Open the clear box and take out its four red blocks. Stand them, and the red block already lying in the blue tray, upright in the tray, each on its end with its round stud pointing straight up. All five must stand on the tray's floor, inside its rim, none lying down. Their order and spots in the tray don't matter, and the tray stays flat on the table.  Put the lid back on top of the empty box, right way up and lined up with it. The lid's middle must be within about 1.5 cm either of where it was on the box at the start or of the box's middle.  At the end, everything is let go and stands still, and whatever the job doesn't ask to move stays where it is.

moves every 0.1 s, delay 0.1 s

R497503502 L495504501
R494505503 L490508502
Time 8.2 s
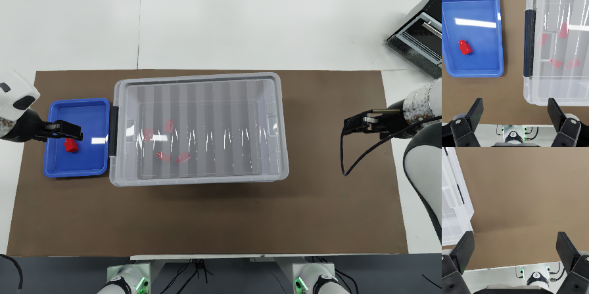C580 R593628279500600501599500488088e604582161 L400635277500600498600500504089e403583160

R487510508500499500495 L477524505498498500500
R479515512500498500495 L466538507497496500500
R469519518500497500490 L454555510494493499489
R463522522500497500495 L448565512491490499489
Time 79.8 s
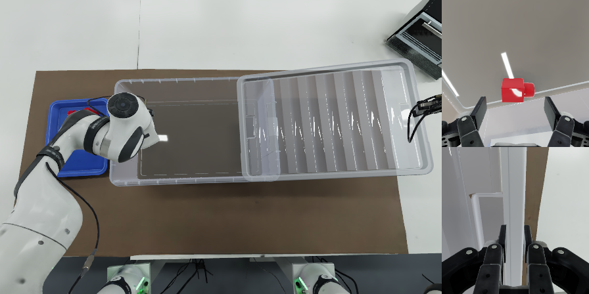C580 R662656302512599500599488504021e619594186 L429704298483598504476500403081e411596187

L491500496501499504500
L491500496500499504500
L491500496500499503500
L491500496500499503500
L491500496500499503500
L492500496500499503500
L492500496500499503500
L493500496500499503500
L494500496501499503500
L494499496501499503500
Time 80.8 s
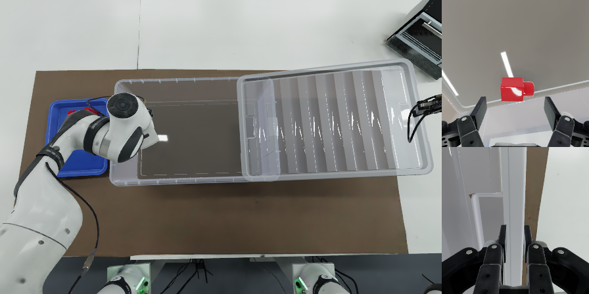C580 R662656302512599500599488504021e619594186 L429704298483598504476500403081e411596187

L494499496501499503500
L494499497
L494499497
L494499497
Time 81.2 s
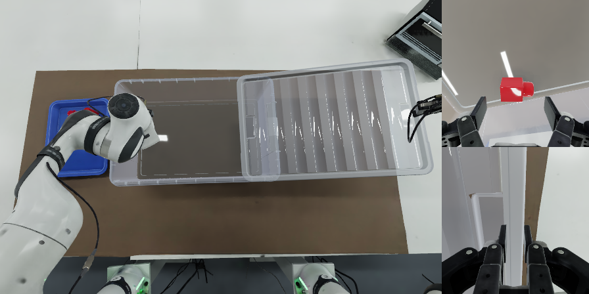C580 R662656302512599500599488504021e619594186 L429705297482598504477500403081e412596187

L494499497
L494499497
L495498497
L497498497
L498497497
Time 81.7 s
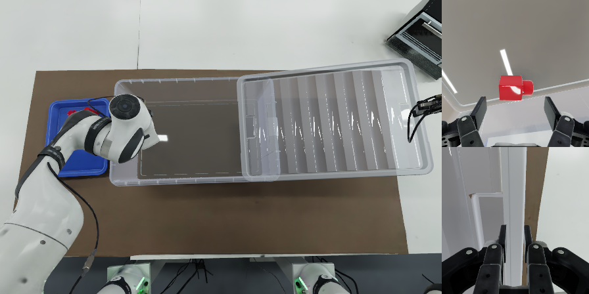C580 R662656302512599500599488504021e619594186 L428705297480598504477500403081e412595187

L499497498
L499497498
L499498498
L499498498
L499498498
L499498499
L499497499
L499498499
L499498499
L499498498
L499498498
L498506499
L498514499
L497523500
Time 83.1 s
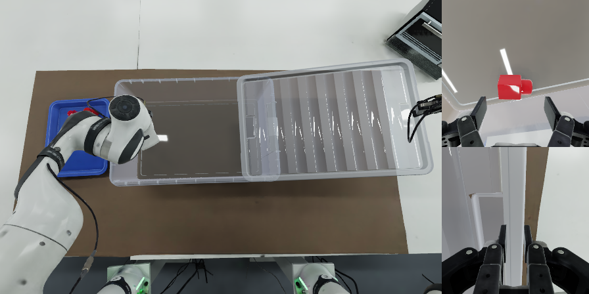C580 R662656302512599500599488504021e619594186 L427705297480598505477500403081e412595186

L497530501
L497529503
L498526504
L499519505
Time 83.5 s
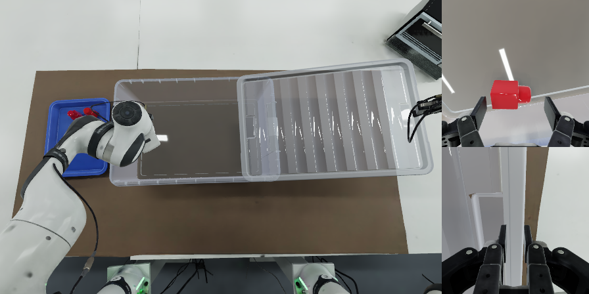C580 R662656302512599500599488504021e619594186 L426711296480598505477500403081e412596187

L500512505
L501507505
L501505505
L500505505
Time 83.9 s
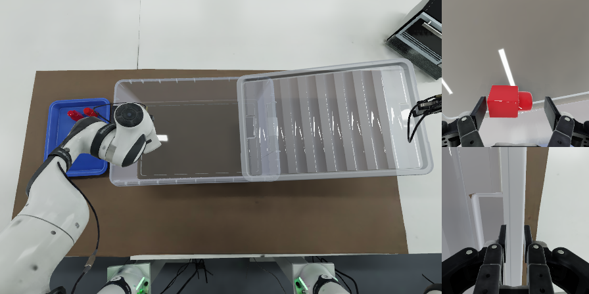C580 R662656302512599500599488504021e619594186 L426714296480598505477500403081e412597189

L500504505
L501504505
L500502505
L500502505
L500501505
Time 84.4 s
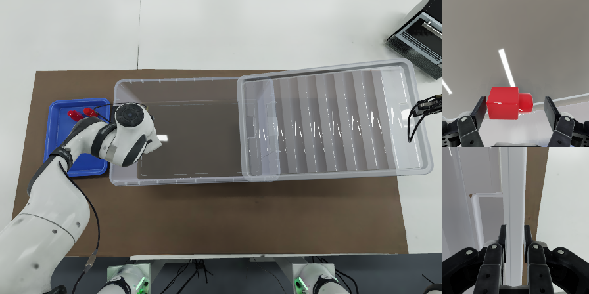C580 R662656302512599500599488504021e619594186 L426715296480598505477500403081e412597189

L500501505
L500501505
L500501505
L500501505
L500501505
L500501504
L500501503
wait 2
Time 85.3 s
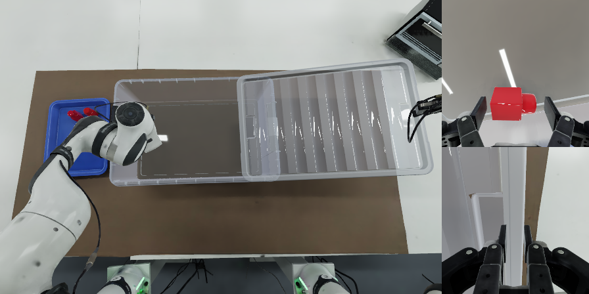C580 R662656302512599500599488504021e619594186 L426715297480598505477500403081e412598190

hold
hold
hold
L499500499499500500460
L499500499499501500460
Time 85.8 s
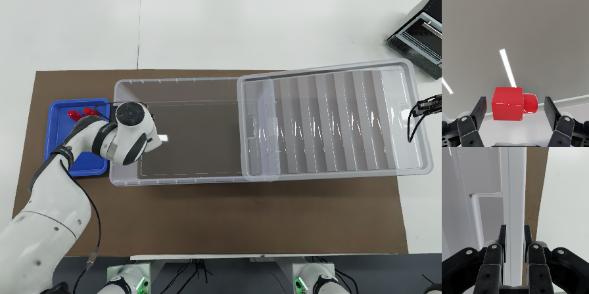C580 R662656302512599500599488504021e619594186 L426715297480598505477501403080e412598190

L502491499499498500460
L504482499499496500460
L515476499499484500460
L526472499499473500460
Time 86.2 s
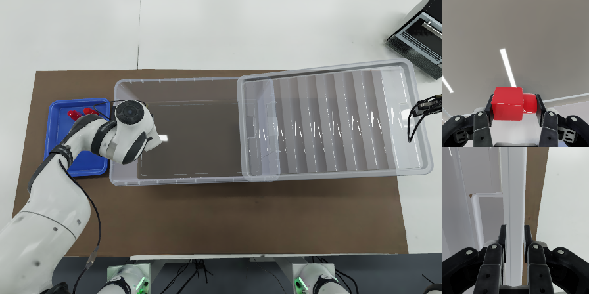C580 R662656302512599500599488504021e619594186 L426713298479598505480501402057e412598190

L537479502498466499460
L544489506498463498490
L539505508498470497490
L531516509497477497490
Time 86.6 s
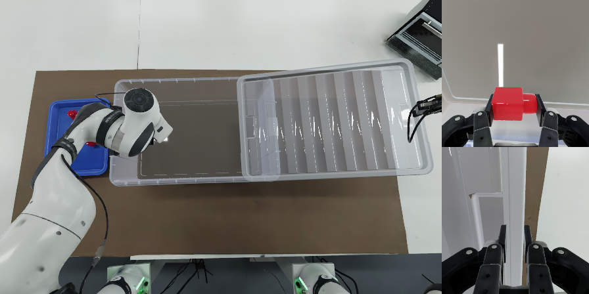C580 R662656302512599500599488504021e619594186 L434706299477597500513503401057e415600192

L520520505497486497490
L513518502497492496490
L510514498497496496490
L509509496497498496490
